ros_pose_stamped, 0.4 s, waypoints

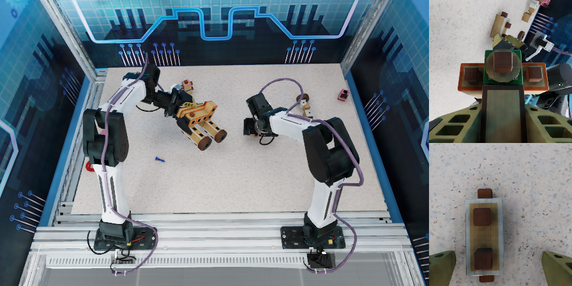R 406 -165 36, 46 -4 -89, -5 -100 2, 75. L 411 87 160, -7 -89 -44, 35 -44 83, 31. Camera -165 -2 933, 49 1 -87, -1 -100 -2
right_pose: {position: {x: 0.4057, y: -0.1654, z: 0.0360}, orientation: {x: 0.971, y: -0.023, z: 0.238, w: 0.015}}
right_gripper: {position: 0.0751}
left_pose: {position: {x: 0.4107, y: 0.0872, z: 0.1600}, orientation: {x: 0.840, y: 0.131, z: -0.121, w: 0.513}}
left_gripper: {position: 0.0310}

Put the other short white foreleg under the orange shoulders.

right_pose: {position: {x: 0.4247, y: -0.1630, z: 0.0297}, orientation: {x: 0.965, y: -0.024, z: 0.261, w: 0.007}}
right_gripper: {position: 0.0754}
left_pose: {position: {x: 0.4076, y: 0.0861, z: 0.1616}, orientation: {x: 0.833, y: 0.136, z: -0.132, w: 0.519}}
left_gripper: {position: 0.0177}
